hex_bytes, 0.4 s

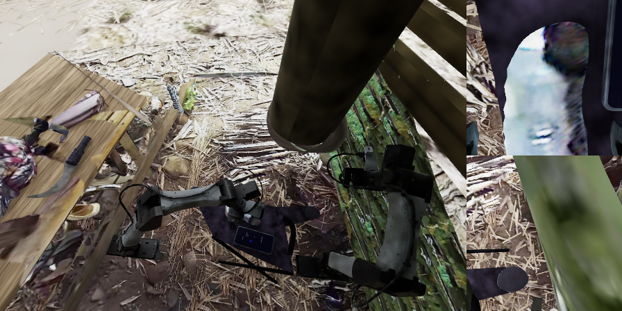R 450 676 323, 2 88 47, 100 2 -7, 98. L 63 892 275, 29 95 5, -31 14 -94, 95. Camera 1378, 2 85 52, 100 -2 0

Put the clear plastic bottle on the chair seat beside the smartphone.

8008008008008008000006307DE48471F9906D5081
